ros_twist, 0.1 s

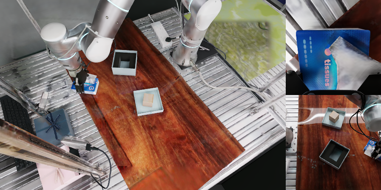R 660 -93 12, -1 0 -100, -57 -82 1, 85. Camera 610 508 893, -23 -39 -89, -88 47 3

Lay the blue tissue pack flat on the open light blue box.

twist: {linear: {x: -0.002, y: -0.001, z: 0.051}, angular: {x: 0.00, y: 0.00, z: 0.00}}
gripper: {position: 0.085}
